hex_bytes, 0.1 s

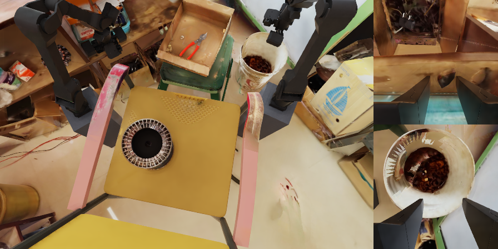R 412 870 656, 2 99 16, 42 -15 90, 45. L -370 888 593, -28 93 22, -82 -11 -57, 29. Camera 903, 0 97 25, 100 0 0

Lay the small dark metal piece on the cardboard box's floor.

8008008008008008007A580280180C800800800B8B
